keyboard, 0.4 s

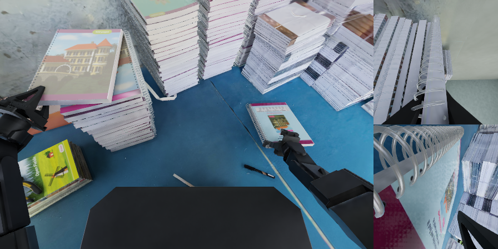R 451 717 339, 15 57 81, 9 -82 57, 70. L -388 350 297, 27 -2 96, 2 -100 -2, 20. Base. Camera 784, 0 87 49, 100 0 0

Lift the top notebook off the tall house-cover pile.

R> f8 s12 k2 e1 j2 L> d2 r15 k2 q1 l3 x20 B 0 0 0.2
